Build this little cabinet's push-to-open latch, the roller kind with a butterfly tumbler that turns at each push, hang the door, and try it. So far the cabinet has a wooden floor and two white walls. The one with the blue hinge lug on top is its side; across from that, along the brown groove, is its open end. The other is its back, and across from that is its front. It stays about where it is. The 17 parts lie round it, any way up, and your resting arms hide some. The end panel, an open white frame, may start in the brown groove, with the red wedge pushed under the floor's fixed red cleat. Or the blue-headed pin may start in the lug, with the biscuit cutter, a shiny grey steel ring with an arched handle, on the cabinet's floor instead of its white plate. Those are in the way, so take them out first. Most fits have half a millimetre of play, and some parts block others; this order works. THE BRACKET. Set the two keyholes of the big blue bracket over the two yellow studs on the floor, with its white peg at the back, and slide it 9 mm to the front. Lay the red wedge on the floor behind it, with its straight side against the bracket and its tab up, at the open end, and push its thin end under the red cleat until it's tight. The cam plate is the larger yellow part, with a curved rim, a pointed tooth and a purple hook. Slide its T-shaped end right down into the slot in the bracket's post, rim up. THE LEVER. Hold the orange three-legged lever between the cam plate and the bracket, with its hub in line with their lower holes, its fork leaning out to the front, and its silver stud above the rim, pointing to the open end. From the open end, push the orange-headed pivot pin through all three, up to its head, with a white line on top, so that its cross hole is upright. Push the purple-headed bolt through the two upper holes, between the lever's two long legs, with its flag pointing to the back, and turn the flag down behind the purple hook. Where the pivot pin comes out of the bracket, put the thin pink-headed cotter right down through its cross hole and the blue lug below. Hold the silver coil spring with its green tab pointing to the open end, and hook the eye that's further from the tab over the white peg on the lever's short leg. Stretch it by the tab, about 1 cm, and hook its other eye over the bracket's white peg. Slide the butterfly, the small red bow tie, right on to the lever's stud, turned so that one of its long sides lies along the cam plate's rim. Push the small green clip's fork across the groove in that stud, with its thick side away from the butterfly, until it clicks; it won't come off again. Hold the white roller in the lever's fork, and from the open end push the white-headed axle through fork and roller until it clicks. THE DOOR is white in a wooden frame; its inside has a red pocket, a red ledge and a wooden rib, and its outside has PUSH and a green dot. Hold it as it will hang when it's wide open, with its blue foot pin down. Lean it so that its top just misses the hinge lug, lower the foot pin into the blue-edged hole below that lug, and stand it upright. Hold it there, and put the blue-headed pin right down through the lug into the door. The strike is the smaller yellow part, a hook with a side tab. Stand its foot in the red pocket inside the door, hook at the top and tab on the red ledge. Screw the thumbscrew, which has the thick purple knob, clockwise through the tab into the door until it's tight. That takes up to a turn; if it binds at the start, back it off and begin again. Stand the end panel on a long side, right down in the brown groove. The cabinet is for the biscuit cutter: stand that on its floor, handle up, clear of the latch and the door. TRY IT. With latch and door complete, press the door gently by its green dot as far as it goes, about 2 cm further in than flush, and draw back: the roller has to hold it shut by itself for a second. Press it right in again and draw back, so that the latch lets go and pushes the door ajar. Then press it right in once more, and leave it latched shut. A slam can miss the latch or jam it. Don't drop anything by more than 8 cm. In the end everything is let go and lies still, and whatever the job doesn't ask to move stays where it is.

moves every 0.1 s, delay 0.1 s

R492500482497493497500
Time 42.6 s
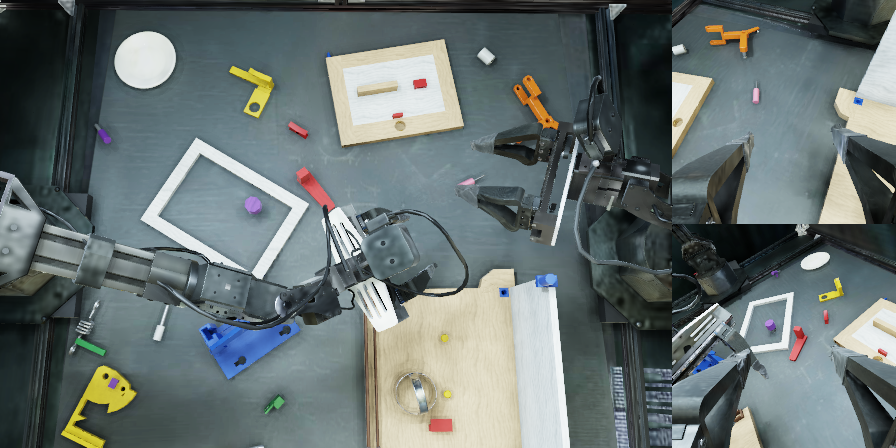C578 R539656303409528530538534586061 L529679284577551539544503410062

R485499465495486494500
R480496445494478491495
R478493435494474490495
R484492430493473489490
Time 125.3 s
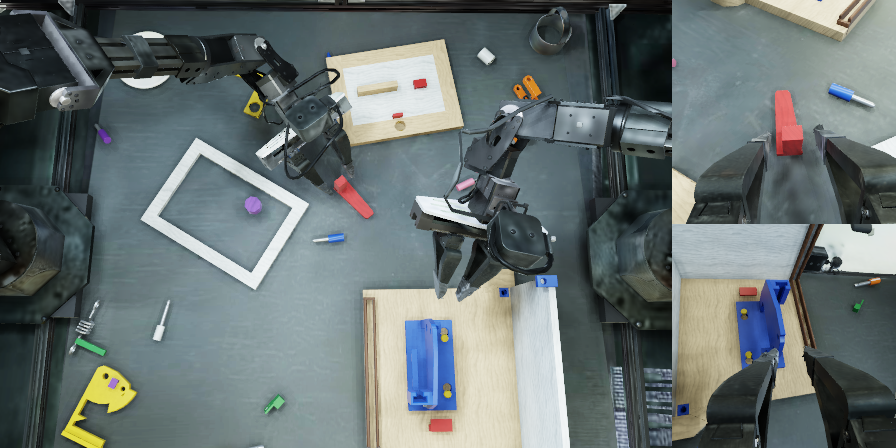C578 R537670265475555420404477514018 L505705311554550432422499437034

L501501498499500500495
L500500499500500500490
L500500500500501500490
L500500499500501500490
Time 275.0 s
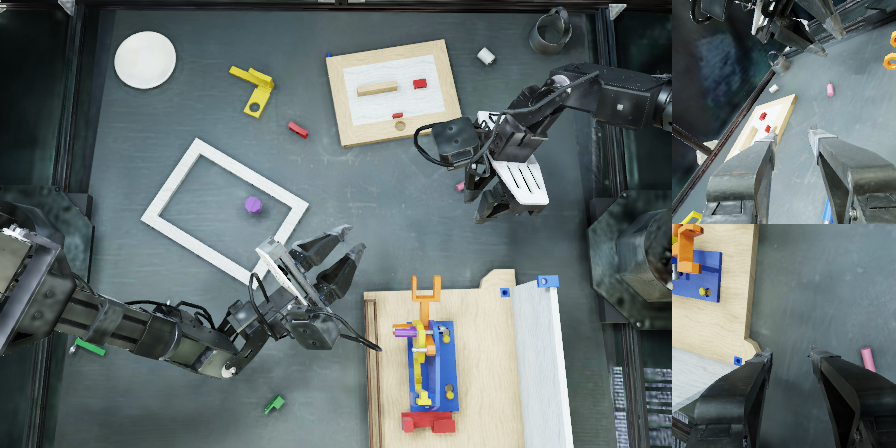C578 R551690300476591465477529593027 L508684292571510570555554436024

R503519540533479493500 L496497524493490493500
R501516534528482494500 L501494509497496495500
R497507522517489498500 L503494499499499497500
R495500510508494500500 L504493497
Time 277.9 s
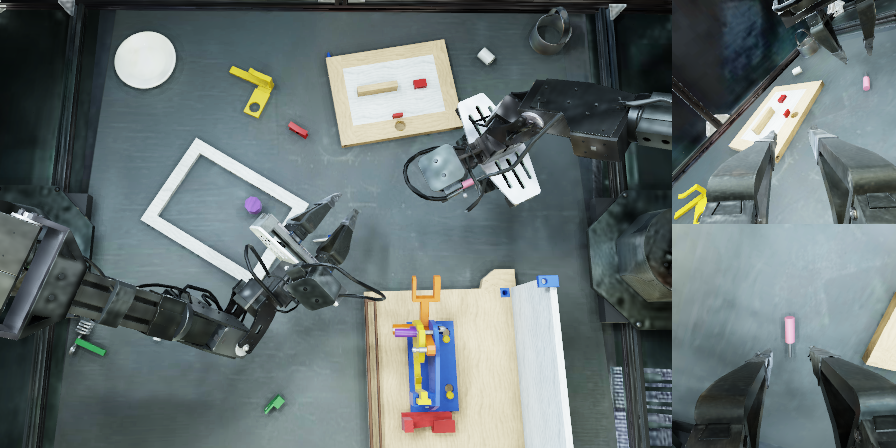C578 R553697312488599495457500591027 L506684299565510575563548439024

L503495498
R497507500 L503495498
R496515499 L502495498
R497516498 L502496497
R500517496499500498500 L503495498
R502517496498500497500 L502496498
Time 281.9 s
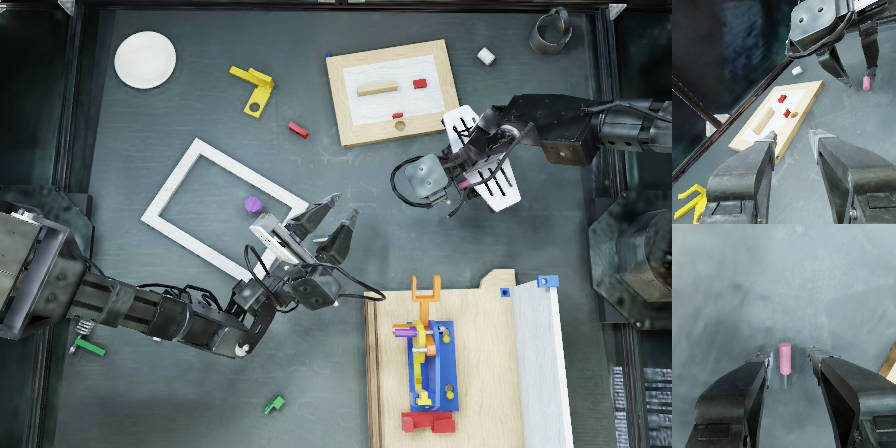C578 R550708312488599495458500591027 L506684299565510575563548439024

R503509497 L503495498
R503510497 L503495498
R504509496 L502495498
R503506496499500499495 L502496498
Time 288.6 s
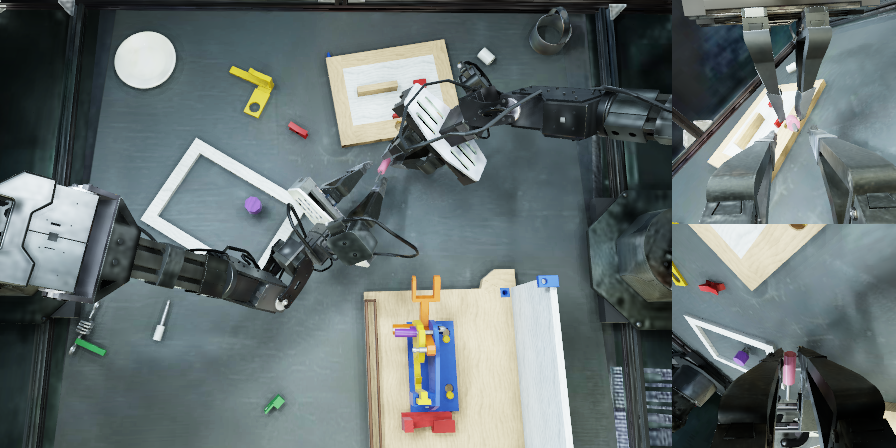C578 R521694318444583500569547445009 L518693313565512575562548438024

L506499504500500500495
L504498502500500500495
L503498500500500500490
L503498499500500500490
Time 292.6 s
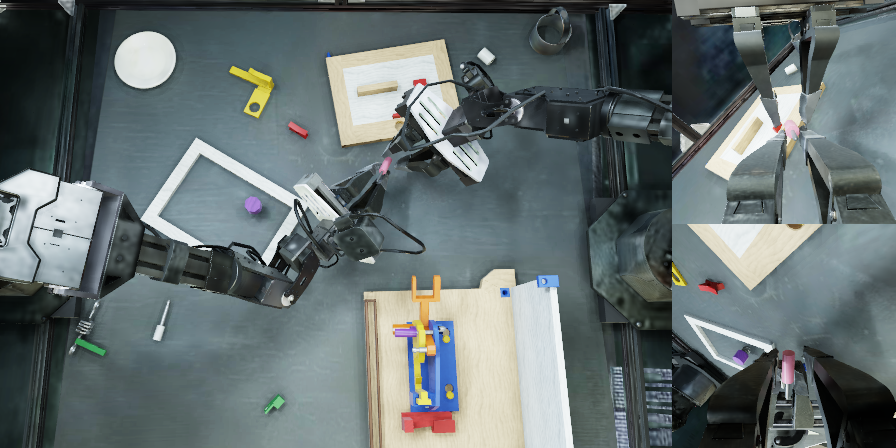C578 R522693317444583500569548445017 L519693314565513575562548438008

R518474501
R514483501
R507494501
R503501500
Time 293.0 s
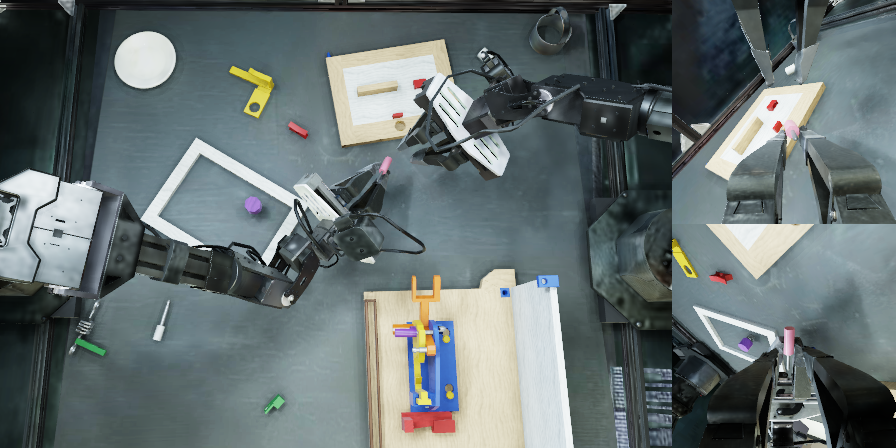C578 R527685317443582501569548446017 L519693314565513575562548438008

hold
hold
hold
hold
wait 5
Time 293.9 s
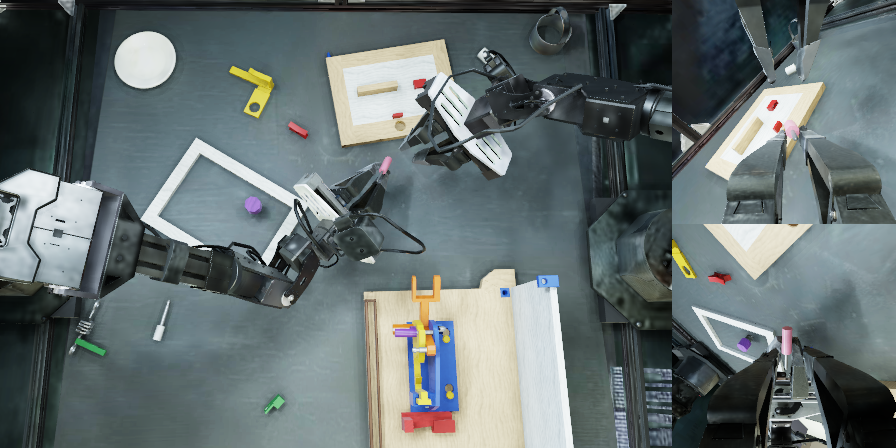C578 R527685317443582500569548446017 L519693314565513575562548438008

hold
L500485493511504501500
L500471486521508503500
L500454478532512504500
L501445470538515505500
R501494497500495504500 L500442466541517505500
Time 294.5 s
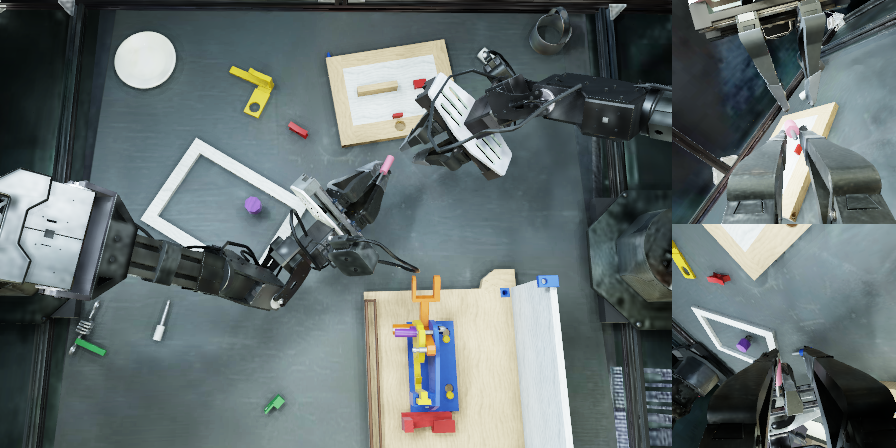C578 R527685317444583500569547445017 L519682311572496569553567448008

R502487494500491508500 L499442464541517504500
R504476488498485514500 L498450468535515503500
R505468483497480519500 L498457474530512502500
R504460480497477524506 L498476487518507502500
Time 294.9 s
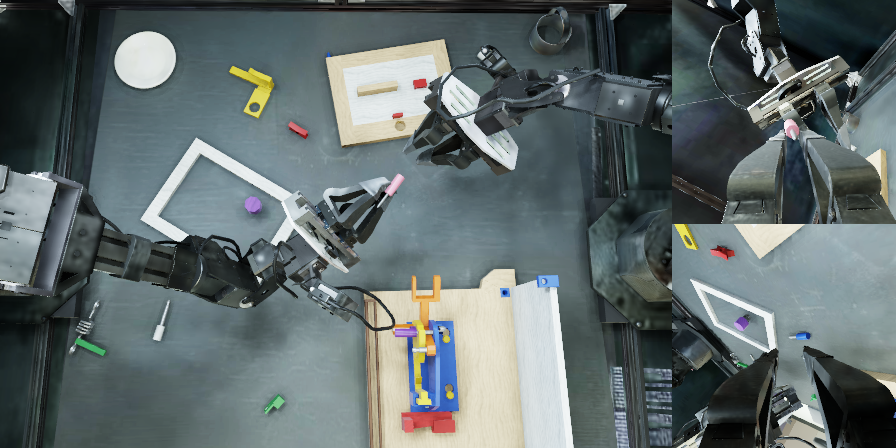C578 R528680314434574488571557459017 L519662298586471543540589480008

R502454478496475528506 L499490495507503501500
R503449478497473531505
R504447479498473532500
R504453482498476528500
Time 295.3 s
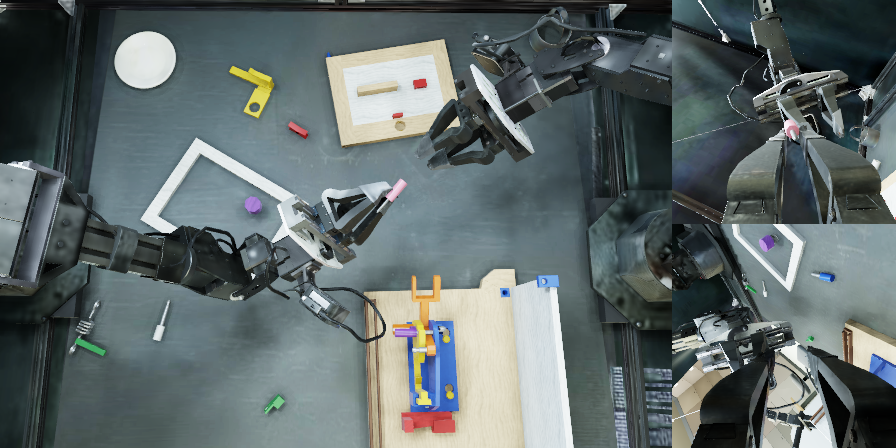C578 R530666308422552466561576477023 L519659297587469539539591484008

R503458485498479524500
R501472491499488515500
R499485497500495508500
R497491500501498504500
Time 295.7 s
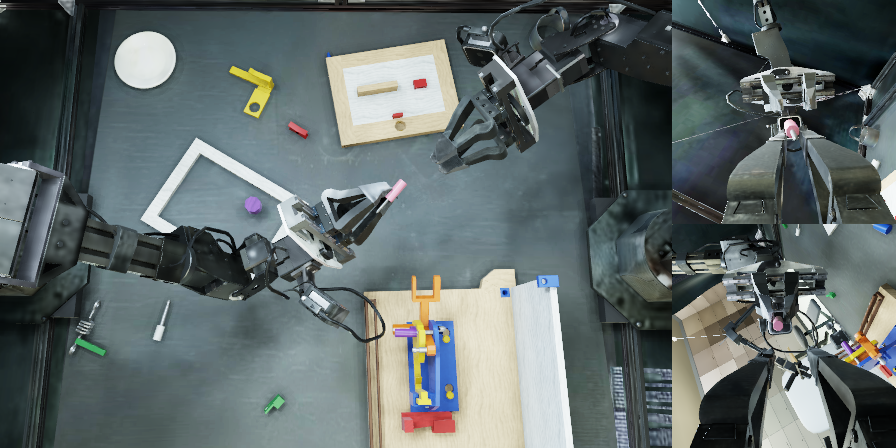C578 R532656303421533448546588486023 L519659297587469539539591484008

R497493501
R497494501
R498495501
R498495501
R498494500
R498494501
R497494501
R498494501
R498494501
R498495501
R497495501
R498495501
R498494501
R498494501
R497494501
R498494501
R498494501
R498495500
R498494500
R498494501
R498494500
R498494500
R492496497
R487498494
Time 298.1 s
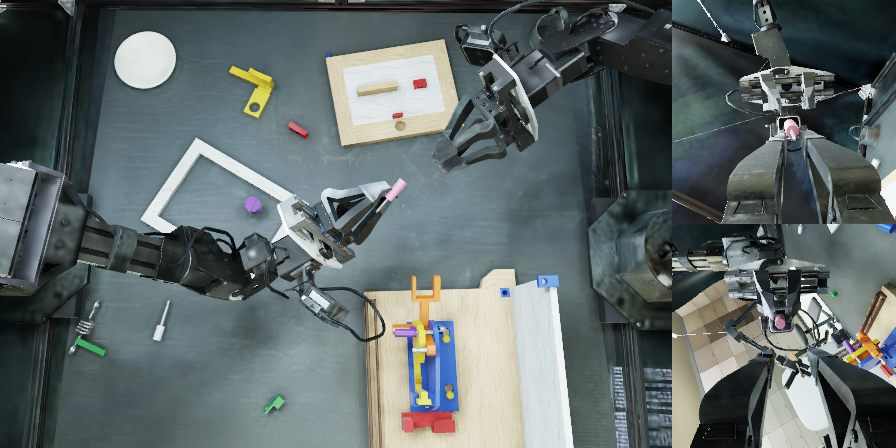C578 R531655303421532448545588486023 L519659297587469539539591484008

R487498493
R488498492
R489497493
R489497493
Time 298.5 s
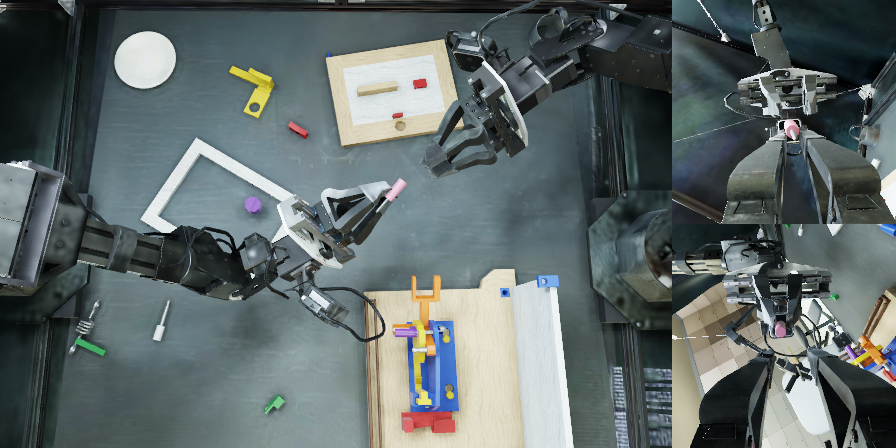C578 R528656301421533448545588486023 L519659297587469539539591484008

R491496495
R491496495
R490496495
R489496493
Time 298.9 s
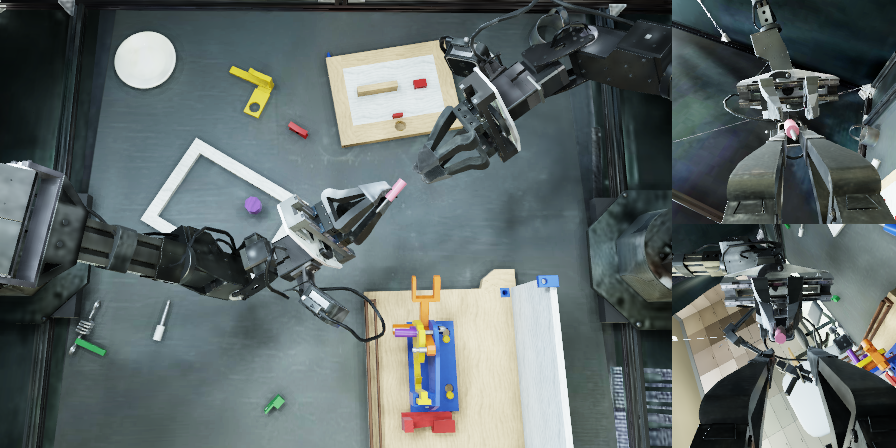C578 R526657300421533448545588486023 L519659297587469539539591484008

R492495494500499503500
R494495497
R496495498
R497495498
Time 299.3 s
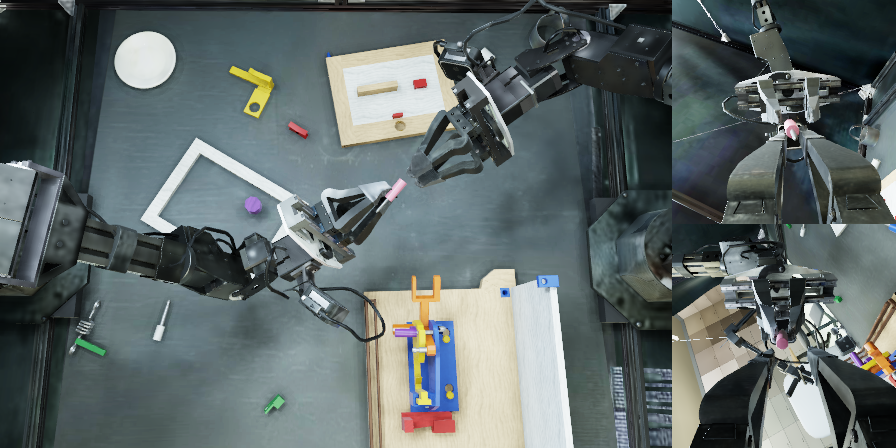C578 R525658299421532448545588486023 L519659297587469539539591484008

R497495497
R497495498
R497494498
R497495497
R497495497
R497495497
R497494498501499502500
R497494498501499502500
R497495498
R498495498
R498496498
R498495499
R498495499
R498496498
R498495499
R498495499
R498495499
R498496498
R498496498
R498496498
R498496500
R499496499
R499497499
R499497500
R497497497501499502500
R495496496501499502500
R493496495501499502500
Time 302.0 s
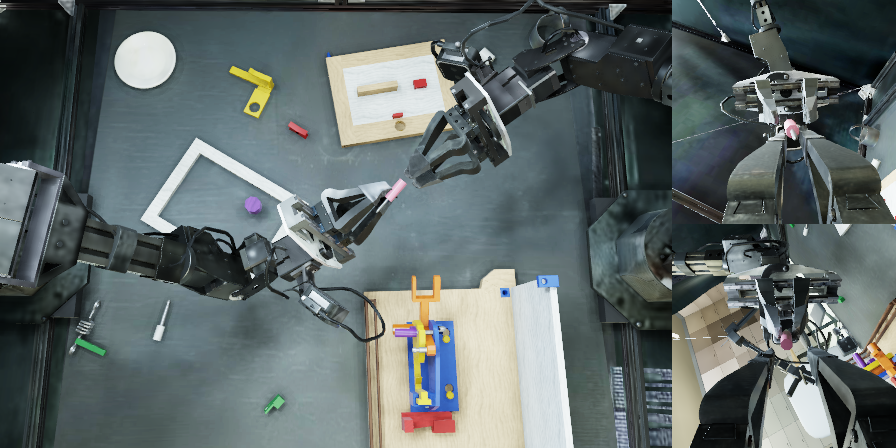C578 R524657299420531448544589486023 L519659297587469539539591484008

R493497496501499502500
R493498496
R493500496
R495500497501499501495
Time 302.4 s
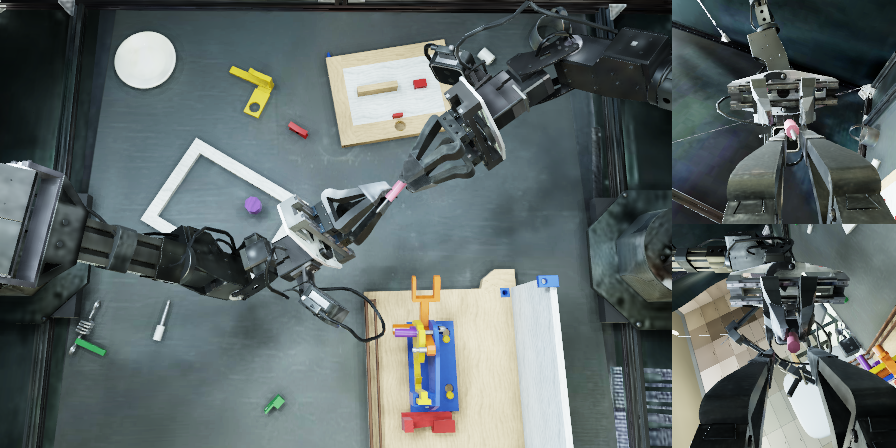C578 R522656297420530448543590487023 L519659297587469539539591484008

R497500498501499501495
R498500500500500501490
R499500500500500501490
R499499499500500500492
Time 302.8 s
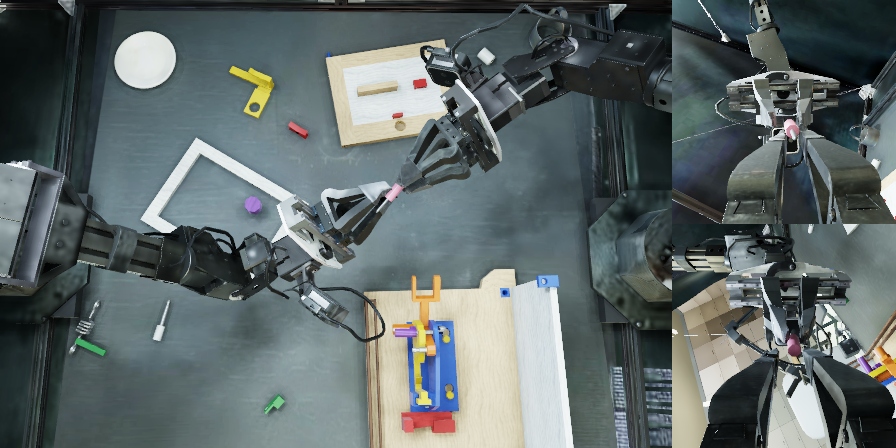C578 R521656297421530447542590488014 L519659297587469539539591484008

R499499499500500500494
R499499500500500501495
R499498500499500501495
R499498500499500501495
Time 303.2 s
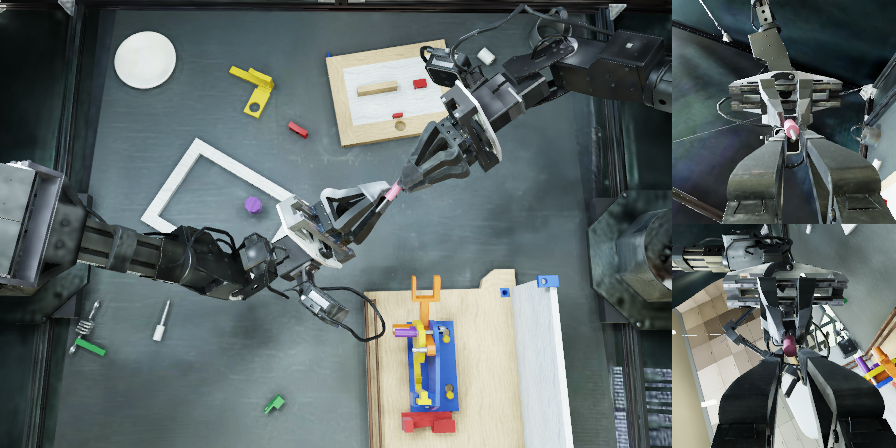C578 R521657297421531447543590488009 L519659297587469539539591484008

R498498500500500501495
R498497500500500501505
R498498501
R498497500
R498497500
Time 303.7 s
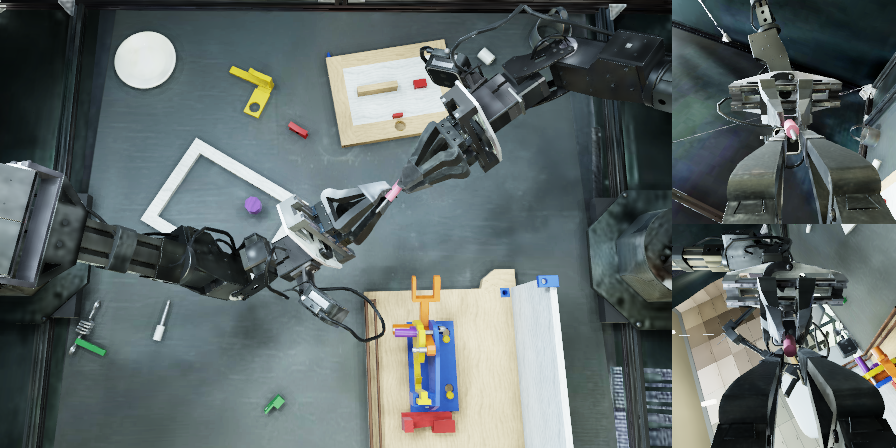C578 R521657297421531447543590489009 L519659297587469539539591484008

R498497501
R498497500
R498497501
R498497500
R498498501
R498497500
R499497500
R498497501
R498498501
R498497500
R498497501 L498499500500500500514
R498497500 L497498499
R499498500 L497498499
L498497500500500499496
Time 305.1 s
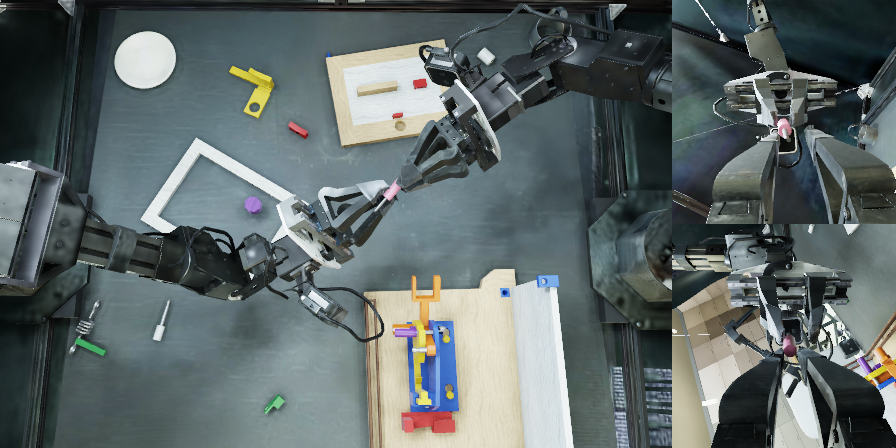C578 R521656297421530447542590488009 L519660297587470539538591484020

L498496500500500499495
L498496500
L499496499
L499497500
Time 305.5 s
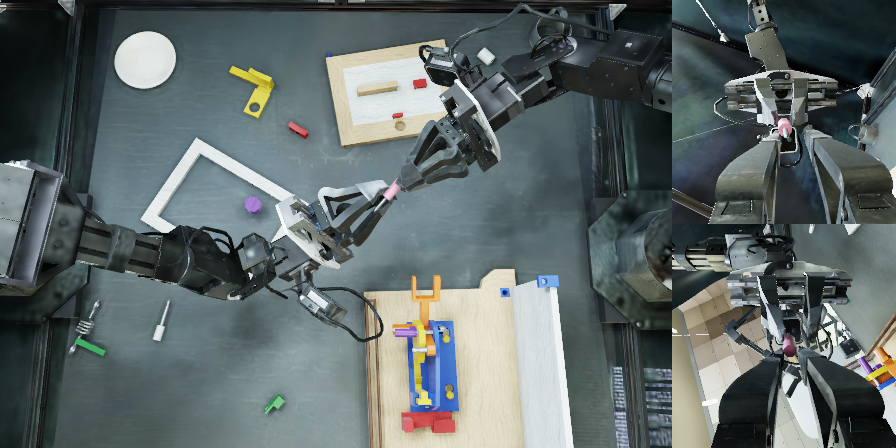C578 R521656297420530447542590488009 L518659297587470539538591484017

L499497500
L492499498
L487501494
L489500494
L489498495
L488498498
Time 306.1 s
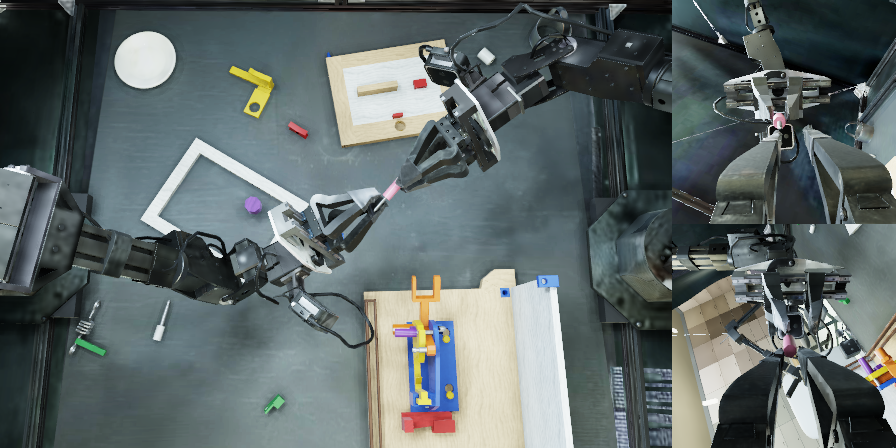C578 R521656297420530447542590488009 L516661295588471538537592484016

L488497498
L489497498
L489497498
L490497498
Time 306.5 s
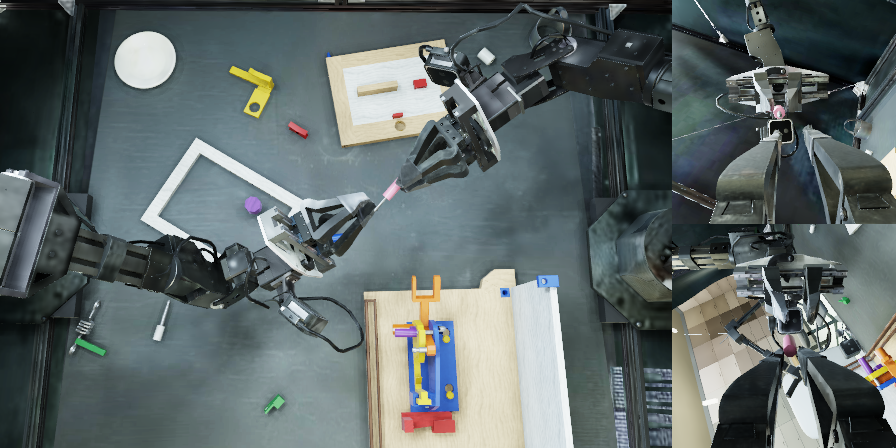C578 R521656297420530447542590488009 L513662294588471538537592485016

L490497498
L492497499
L494496499
L496496501
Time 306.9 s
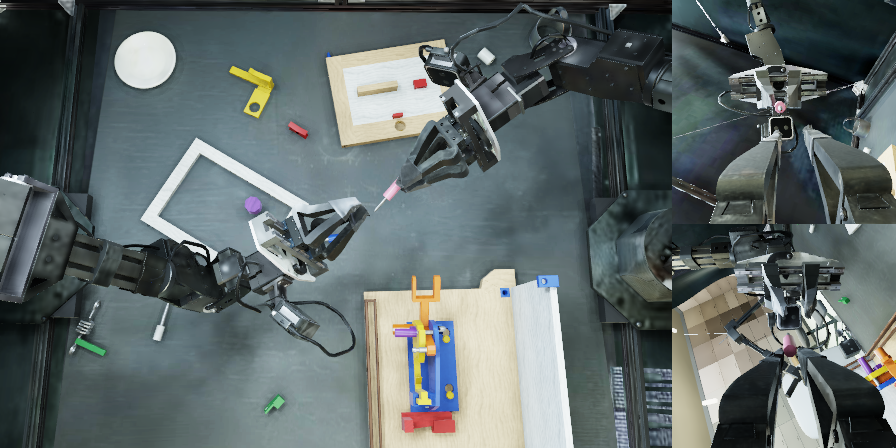C578 R521656297420530447542590488009 L510663293588471538537591485016

L497495501
L497495502
L498495501
L498497501
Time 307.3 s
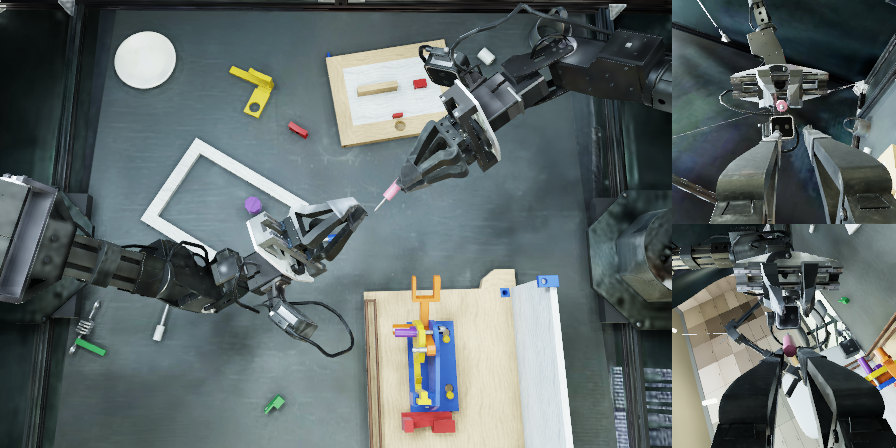C578 R521656297421530447542590488009 L510663293587470538538591484016

L499497501
L499497501
L499496501
L498497501
L499497501
L499498501
L499498501
L499498501
L499498500
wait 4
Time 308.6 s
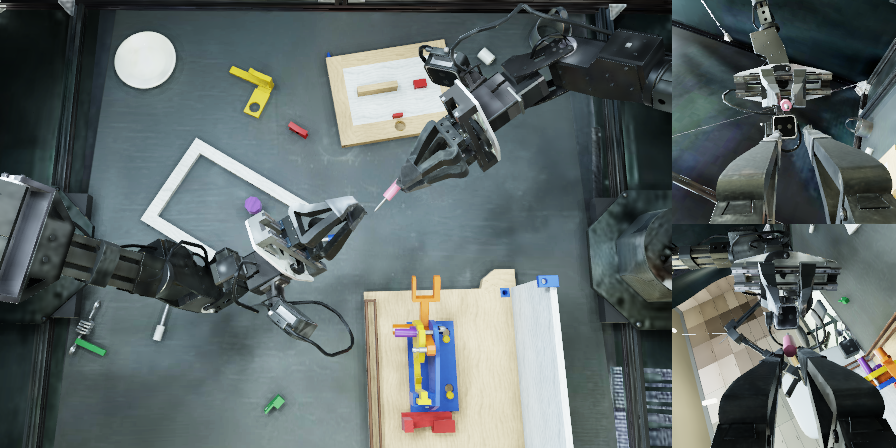C578 R521656297421530447542590488009 L510662293587470539539591484016

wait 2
R505503489510493498500 L505506497492507506500
R510506478520486496500 L509511494484515512500
R514507466530478495500 L514516491476522518500
R515508461536475494500 L516519490473525521500
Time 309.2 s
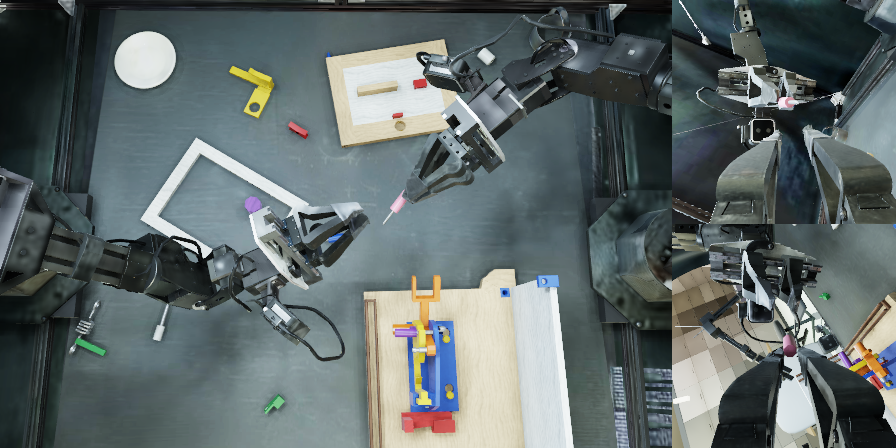C578 R524659292428541444545589506009 L512664290593482531528590467016

R516508461538473494500 L514521489473527523500
R517508462539473494500 L512522488474527524500
R517508465539473494500 L510521491477524523500
R516507465540473495500 L510517494481521520500
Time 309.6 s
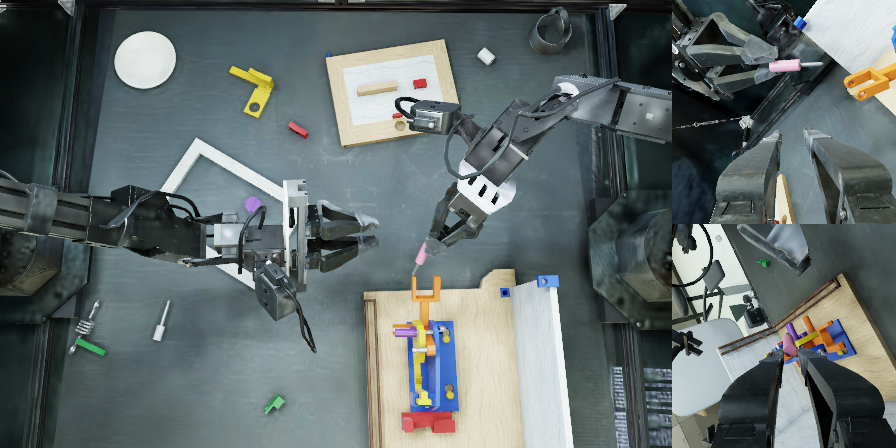C578 R531663277452571449541570558009 L516671285599514499489572432016

R515506467540473496500 L511513496485519516500
R514505467540473497500 L511511498487518514500
R512504468540473498500 L512513497486519515500
R511503468540473498500 L514515496484521515500
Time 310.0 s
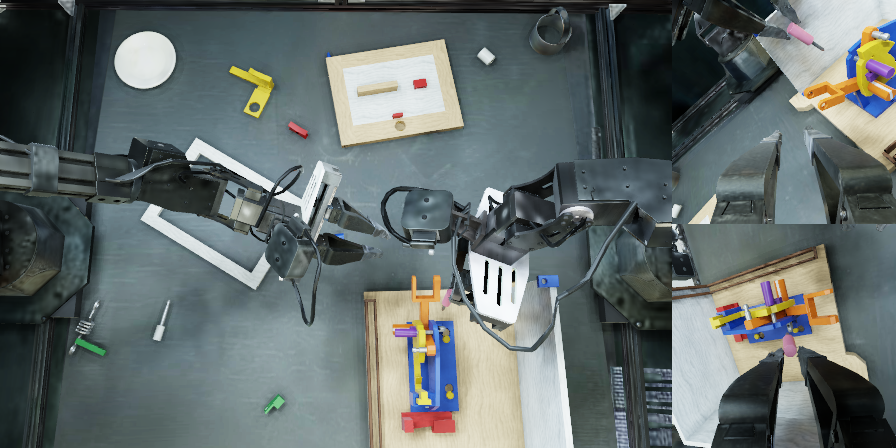C578 R538667264472593475518530594009 L519675283591530471460546421016

R504516480527482499500 L515519494481524517500
R499529490514491501500 L515521493478526519500
R495524502506499502500 L512523494476527521500
R497514502 L509525496475527523500
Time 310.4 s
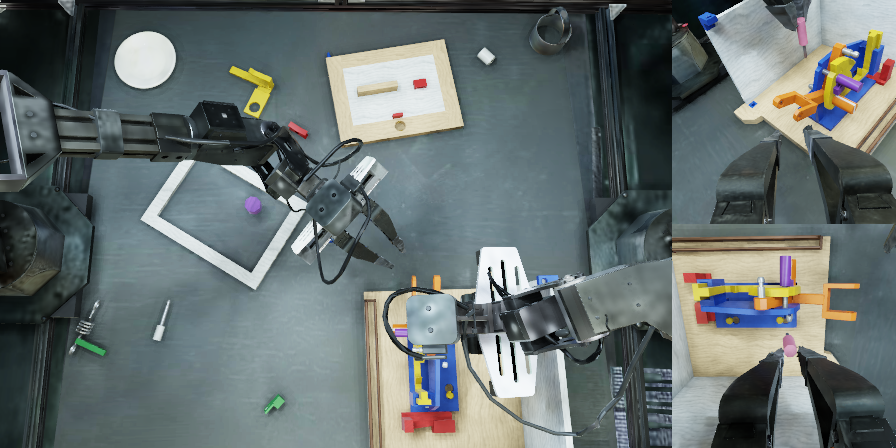C578 R541672257476597498497502600009 L523681279570535438431510428016

R499505500 L507522497479524519500
R499504500 L507517500482521515500
R499503500 L506509501489512507500
R499503499 L505504503496505501500
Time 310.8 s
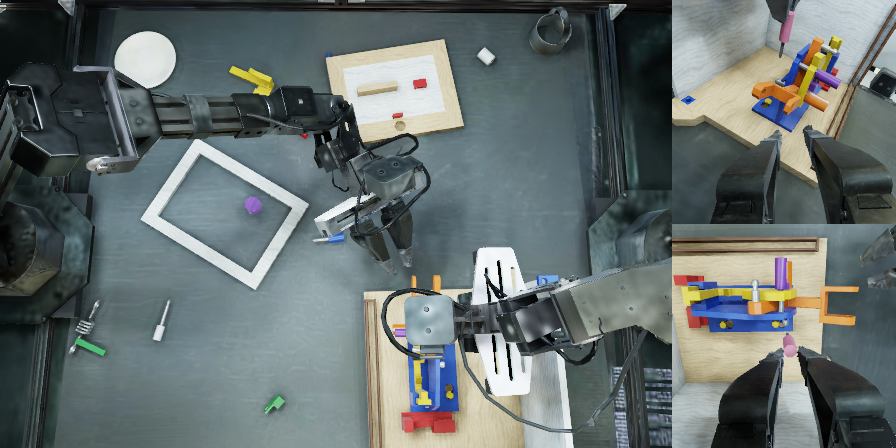C578 R540674258475597499497500600009 L525688276541528413417473452016

R499503500 L505499505
R499503500 L505498506
R499503500 L505499506
R499503500 L505499506
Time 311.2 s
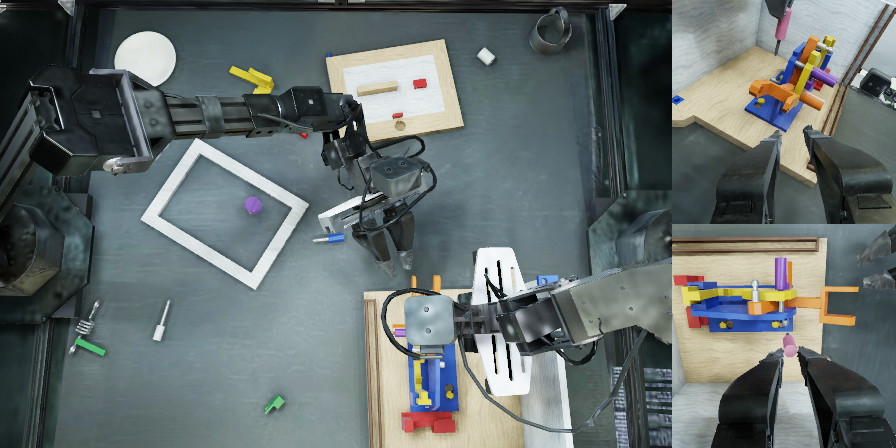C578 R540674258475597499497500600009 L525689276538527411415471455016

R499503499 L505499506
R500503500 L505499506
R500503499 L506499506
R500502500 L506499506
R500502500 L505499506
L505499506
R500502500 L505499506
R500502500 L505499505
L505499506
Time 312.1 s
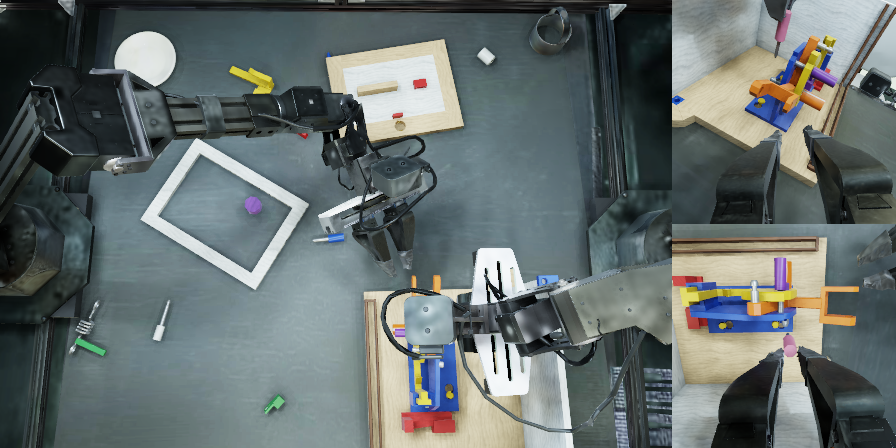C578 R540674258475597499497500600009 L525689276538527411415471455016

L505499506
L505499506
L505499506
L505499506
L505499506
L505499506
L504499505
L504499504
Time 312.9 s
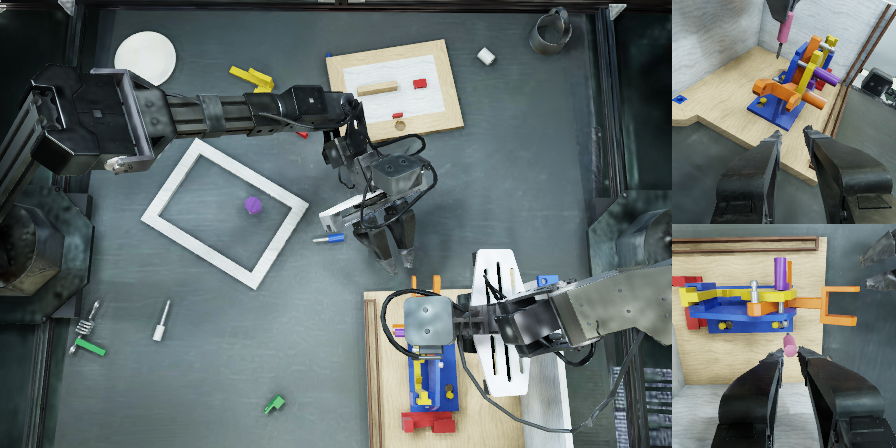C578 R540675258475597500498500600009 L525689276538527412416471455016

L502499501
hold
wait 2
R498504499500501500500
R496508499
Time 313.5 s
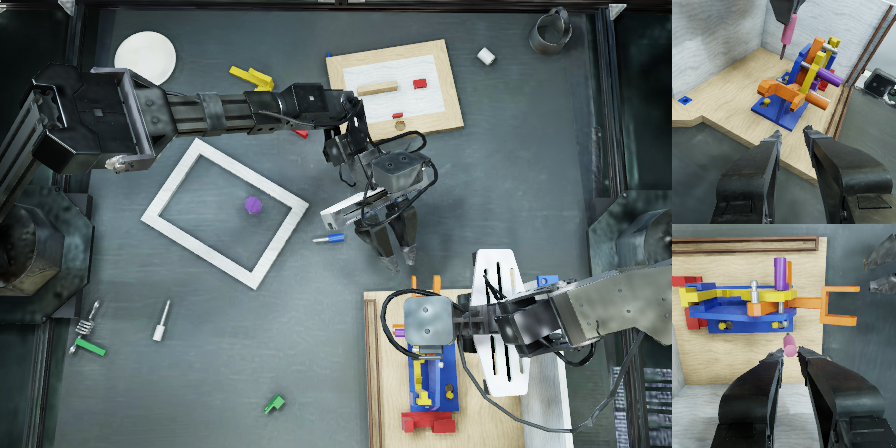C578 R540675258475597500498500600009 L526688277539527412416472454016

R496508499
R497507500501501499500
R498508500
R498507500
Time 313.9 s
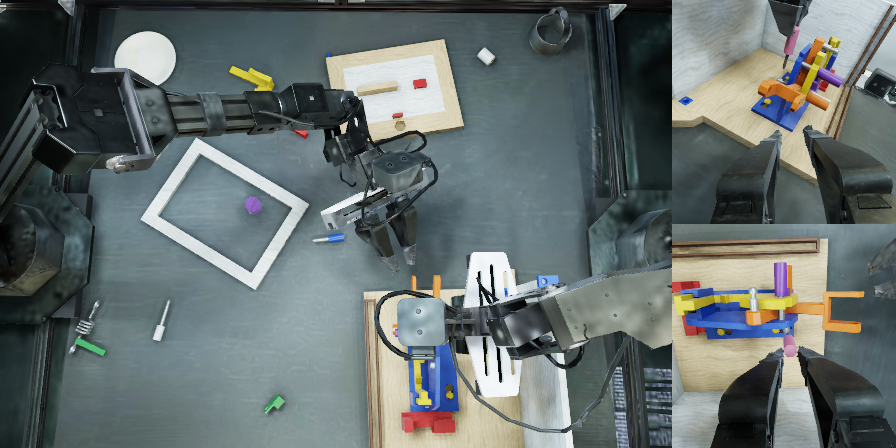C578 R539678257476597501499499600009 L526688277539526412416473454016

R498506500
R499507500
R499505500
R500503501
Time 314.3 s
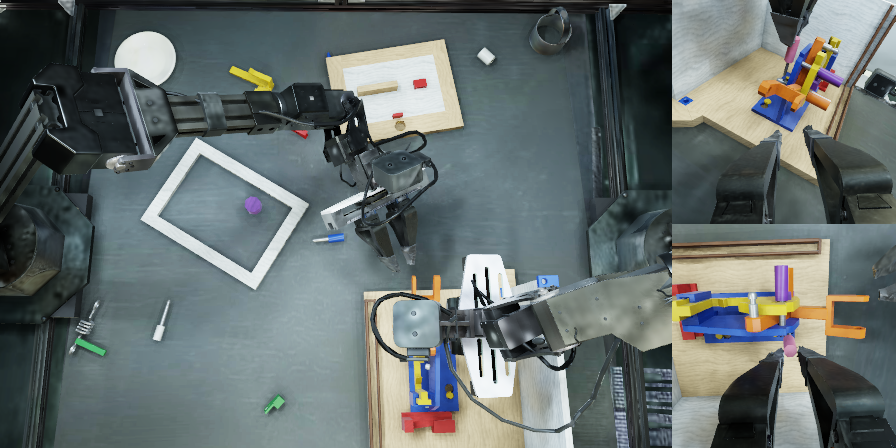C578 R538680257476597501499499600009 L526688277539526412415473454016

hold
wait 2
R501502501
R500503502
R500503501
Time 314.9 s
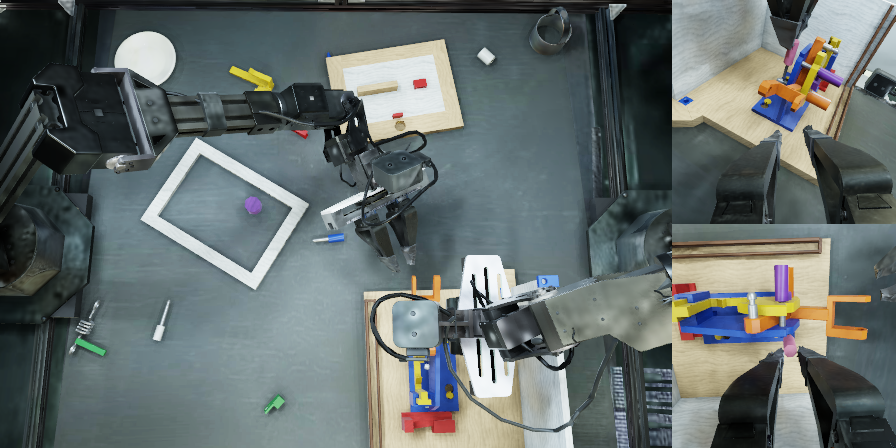C578 R538680257476597501499499600009 L526689277539526412416473454016

R500503501
R500504501
R500505501
R500505501
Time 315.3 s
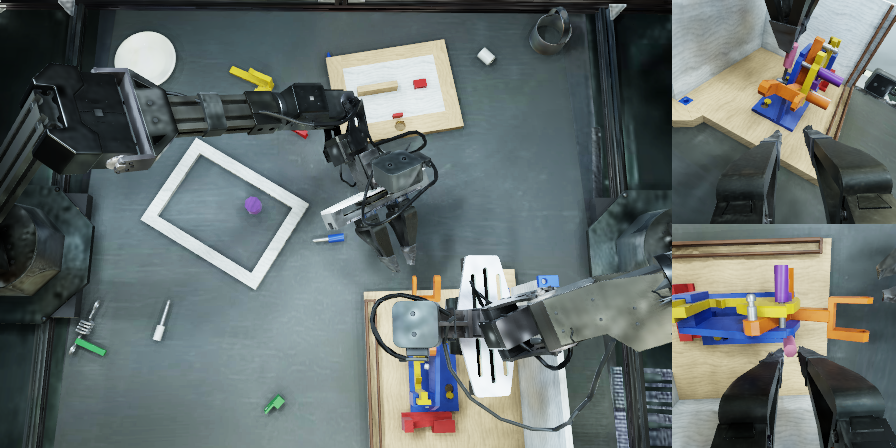C578 R538681257476597501499499600009 L526689277539526412416473454016

R500504501
R500506501
R500507501
R500507501
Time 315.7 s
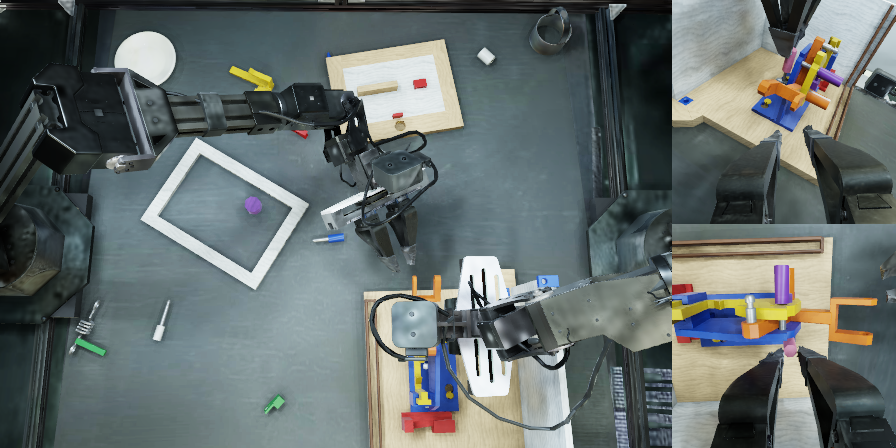C578 R538683257476597501499499600009 L526689277539526412416473454016

R500507501
R500507501
R501508501
R500508501
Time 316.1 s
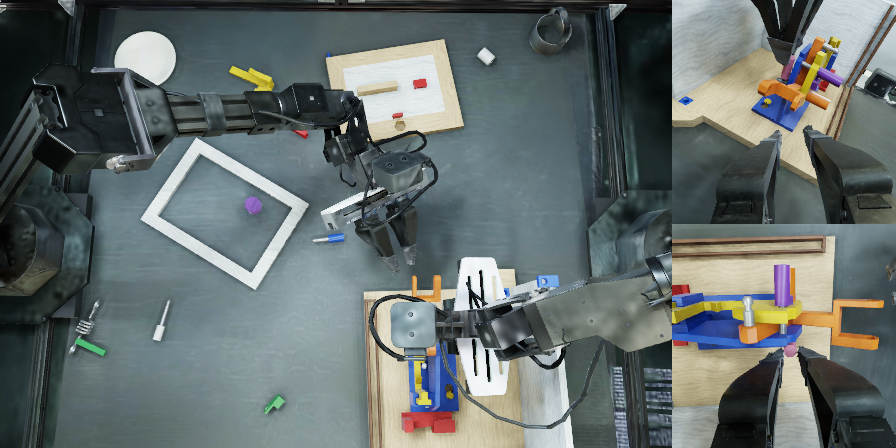C578 R538686257476597501499499600009 L526689277539526412416473454016

R501508502
R500500500
R500500500
R500499501
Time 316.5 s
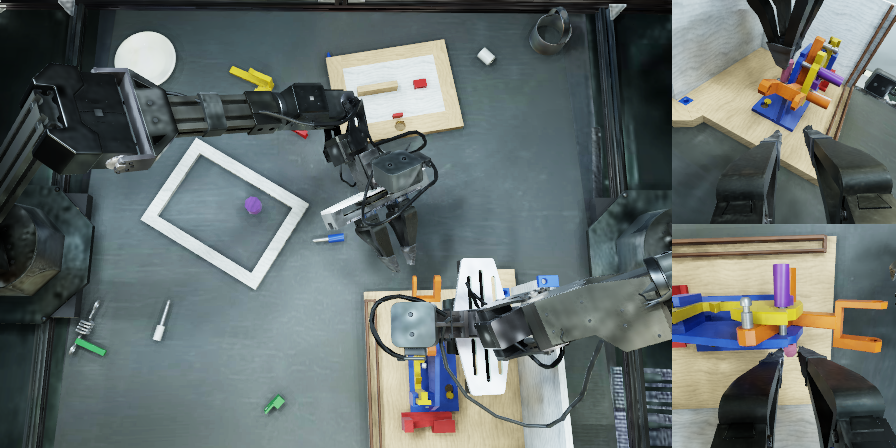C578 R538686257476597501499499600009 L526689277539526412416473454016

hold
R500499500500500500514
R500497500
R500497499
R500498500500500500494
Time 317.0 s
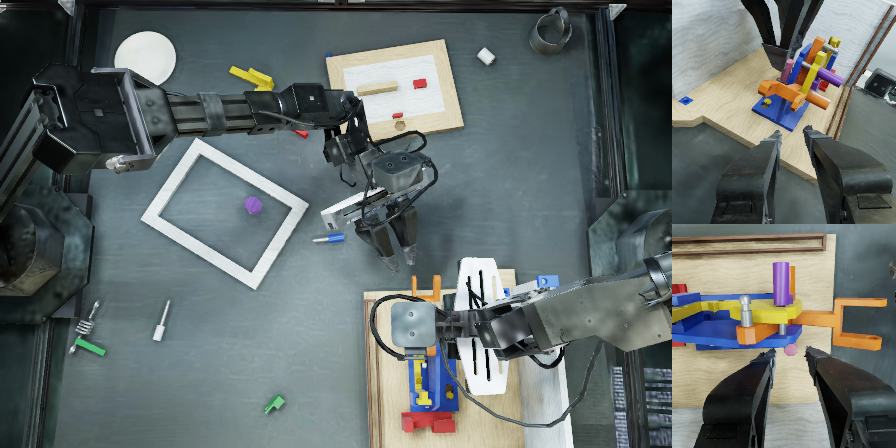C578 R539686257476597501499499600021 L526689277539526412416473454016

R499497500500500501495
R499497500
R499497499
R499497499
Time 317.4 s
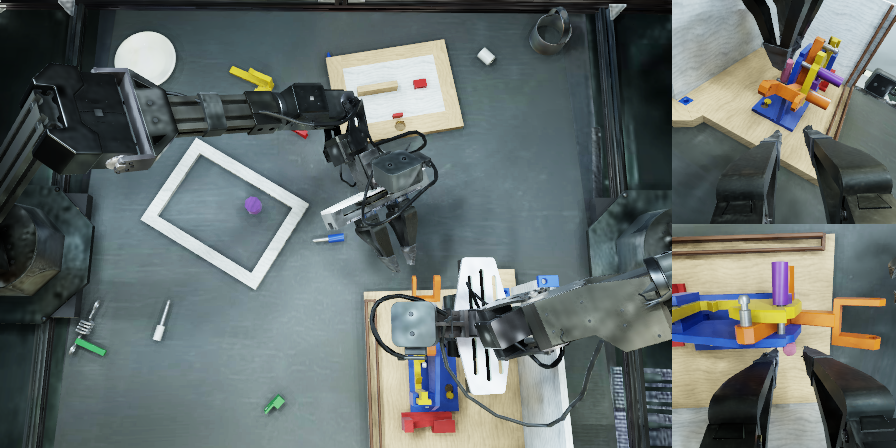C578 R539686257476597501499499600017 L526689277539526412416473454016

R499497499
R501489499
R503482499
R505470498
R505460497
R503469497
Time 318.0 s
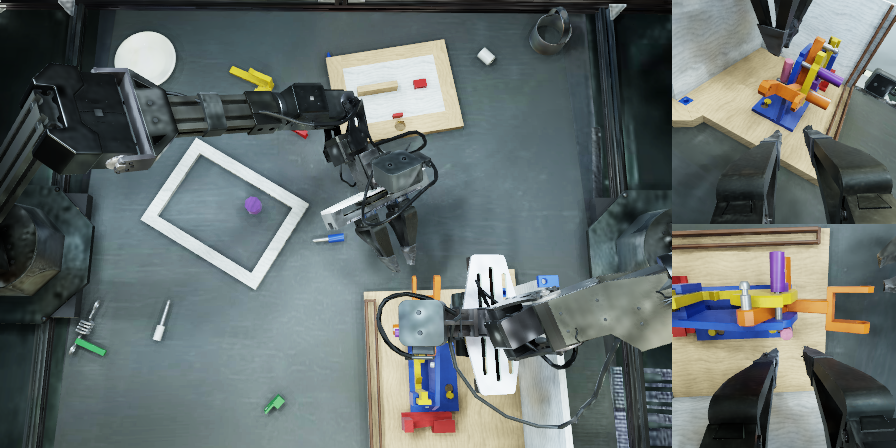C578 R541679258477597502499498600017 L526689277539526412416473454016

R500482498
R498492498
R496493498
R497494498
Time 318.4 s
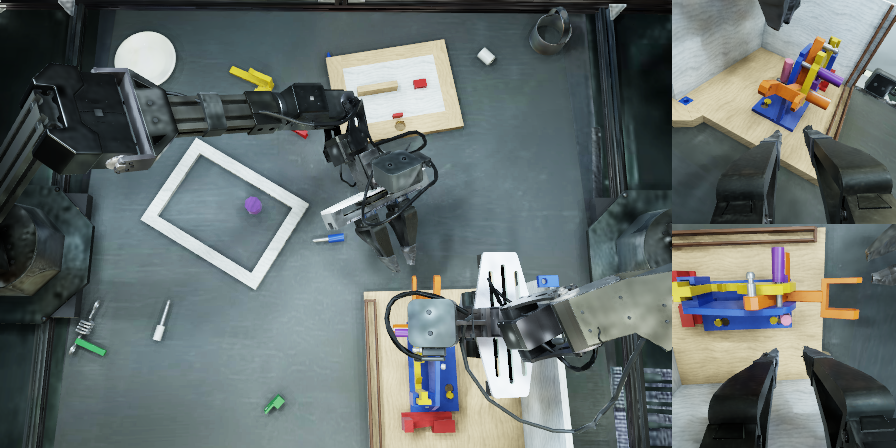C578 R542676258477597502499498600017 L526689277539526412415473454016

R496494498
R497494499
R497494499
R497494498
R497495498
R497495498
R497494498
R496494498
R497495498
R497495498
R497494498
R497495499
R497495498
R497495498
R497494499
R497495498
R497494499
R496494498
R497495498
R497494498
R497495498 L488488508
R497495498 L477476517
R496494498 L479462510502495499500
R496494498 L486454498503489498500
R497494499 L496456471505482498500
